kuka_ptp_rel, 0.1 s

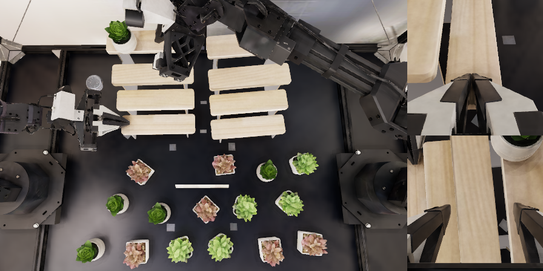R joints -31 31 -33 16 60 -31, 278 93 232, 6 59 -81, 100 -7 2, 57. L joints 68 13 67 -109 64 170, 169 205 65, 2 -92 -38, -100 -2 0, 0. Camera -4 -4 713, 21 0 -98, 0 -100 0

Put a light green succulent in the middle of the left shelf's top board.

R: PTP_REL {A1 -1.35, A2 -2.59, A3 5.43, A4 2.85, A5 1.72, A6 -9.59}
R: GRIP(58.2)
L: PTP_REL {A1 -0.15, A2 -0.22, A3 -0.02, A4 0.00, A5 -0.29, A6 -0.33}
